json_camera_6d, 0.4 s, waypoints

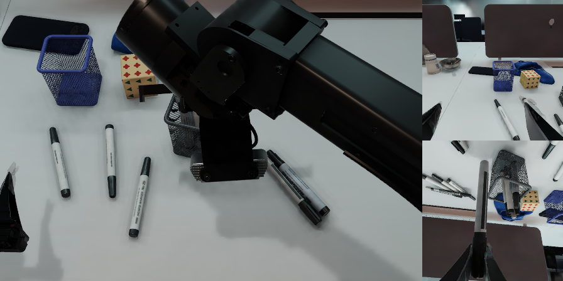R 17 -66 576, 7 -10 99, -100 6 8, 15. L -291 53 599, 4 -84 54, 100 2 -5, 88. Camera 687, -2 -53 -85
{"right": {"position": [0.017, -0.066, 0.576], "rotation": [0.068, 0.993, 0.099, -0.995, 0.061, 0.076], "gripper": 0.015}, "left": {"position": [-0.291, 0.053, 0.599], "rotation": [-0.033, -0.545, -0.838, 0.999, 0.017, -0.050], "gripper": 0.088}}

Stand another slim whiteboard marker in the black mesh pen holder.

{"right": {"position": [-0.017, -0.136, 0.638], "rotation": [0.069, 0.989, 0.133, -0.995, 0.058, 0.086], "gripper": 0.000}, "left": {"position": [-0.291, 0.053, 0.599], "rotation": [-0.032, -0.545, -0.838, 0.999, 0.017, -0.049], "gripper": 0.088}}
